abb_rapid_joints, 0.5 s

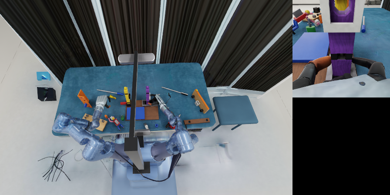R joints 16 -129 74 -60 -8 -14 -84, 458 -70 61, 1 97 -24, 100 -2 0, 36, tips 2 99 115, -9 129 136, -13 79 74, -29 85 66, -47 88 59. L joints -40 -73 -8 -105 36 62 28, 422 258 107, 5 -48 -88, 100 4 3, 30, tips -2 101 114, 14 130 135, 23 76 91, 36 82 76, 55 87 71. Camera -157 -29 1265, 47 -2 -88, -5 -100 -1
T_ROB_R: MoveAbsJ [15.8,-128.9,74.3,-59.6,-8.5,-13.5,-83.5], vmax, fine, tool0;
T_ROB_R: g_MoveTo 35.5;
T_ROB_R: Set_thumb [2.1,99.0,114.9];
T_ROB_R: Set_index [-8.5,129.2,135.5];
T_ROB_R: Set_middle [-12.8,78.6,73.8];
T_ROB_R: Set_ring [-28.9,84.6,65.8];
T_ROB_R: Set_little [-46.6,87.6,58.9];
T_ROB_L: MoveAbsJ [-39.9,-72.6,-7.7,-104.8,36.2,62.4,27.7], vmax, fine, tool0;
T_ROB_L: g_MoveTo 29.7;
T_ROB_L: Set_thumb [-2.0,101.2,113.7];
T_ROB_L: Set_index [14.5,129.7,134.5];
T_ROB_L: Set_middle [22.8,75.7,91.4];
T_ROB_L: Set_ring [36.4,81.6,75.5];
T_ROB_L: Set_little [54.8,87.4,71.4];

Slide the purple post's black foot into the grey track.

T_ROB_R: MoveAbsJ [17.2,-129.4,72.0,-59.9,3.5,-12.2,-94.9], vmax, fine, tool0;
T_ROB_R: g_MoveTo 0.0;
T_ROB_R: Set_thumb [2.1,98.8,115.1];
T_ROB_R: Set_index [-8.5,128.4,135.4];
T_ROB_L: g_MoveTo 36.3;
T_ROB_L: Set_thumb [-2.0,101.3,113.5];
T_ROB_L: Set_index [14.5,129.2,134.4];
